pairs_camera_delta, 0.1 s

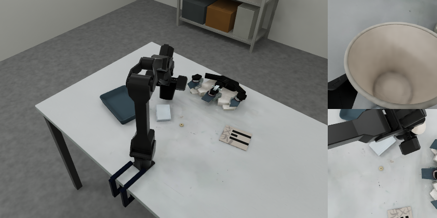R 17 -106 1260, 13 29 95, 96 20 -19, 75. Camera 878, 0 -72 -69

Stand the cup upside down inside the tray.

position x=+9 y=+8 z=-6 rotation rx=-4.6 ry=+0.4 rz=+1.9 grip=-4
